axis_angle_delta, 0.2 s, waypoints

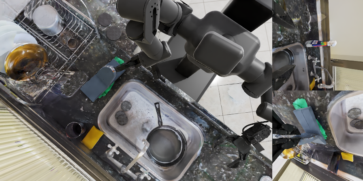R 308 -329 138, 67 -51 -53, 65 6 76, 9. L 373 333 162, 93 -25 -25, -26 -96 0, 108. Camera 445 -106 1141, -10 -8 -99, -61 79 0

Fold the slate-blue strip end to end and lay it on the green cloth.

right position: -1.8 -0.1 -1.5; rotation: 0.45 -0.43 -0.78 3.0; gripper: 0.0
